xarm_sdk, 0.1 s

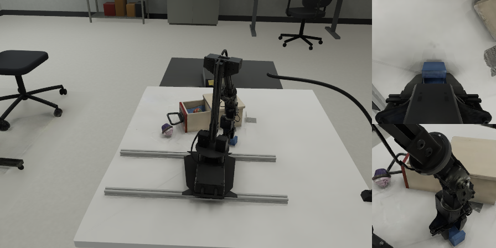R 186 -62 21, 0 0 -100, 93 -38 0, 29. Camera -868 -6 725, 85 9 -52, 11 -99 0
arm.set_servo_cartesian([185.9, -61.9, 20.6, 179.9, 0.2, 67.7])
arm.set_gripper_position(484)

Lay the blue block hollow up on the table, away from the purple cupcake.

arm.set_servo_cartesian([186.3, -62.0, 17.0, 180.0, 0.2, 67.7])
arm.set_gripper_position(316)
